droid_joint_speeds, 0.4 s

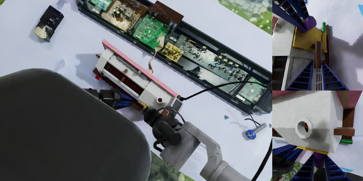R joints -41 -56 82 -117 -31 40 3, 228 -75 105, 22 42 -88, -7 -89 -45, 22. L joints 3 31 -49 -86 -41 -10 96, 234 6 65, 45 -75 -48, -70 3 -71, 20. Camera 145 -71 989, 15 10 -98, 54 -84 0

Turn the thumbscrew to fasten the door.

[0.09, -0.19, 0.25, 0.47, -0.41, -1.41, -0.50, 1.00, 0.00, 0.00, 0.00, 0.00, 0.00, 0.00, 0.00, 0.82]
